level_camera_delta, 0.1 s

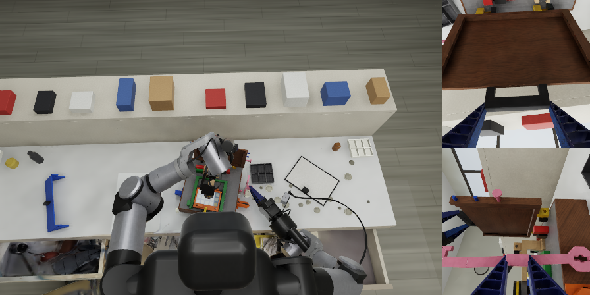R 132 1222 380, -56 -5 83, 1 100 6, 24. L 2 1065 516, 7 87 49, -98 -3 18, 76. Camera 1341, 1 91 42, 100 -1 0

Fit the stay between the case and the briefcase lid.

R500500500500500500476 L490500502500499502459
